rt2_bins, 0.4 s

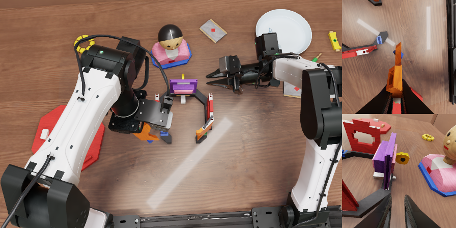R 406 -74 59, 9 93 -37, 99 -3 16, 18. L 236 133 171, -19 -14 -97, -96 23 16, 9. Camera 30 52 850, 33 0 -94, -6 -100 -2

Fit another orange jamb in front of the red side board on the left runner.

0 124 128 123 126 133 126 206 127 132 105 152 100 77 255
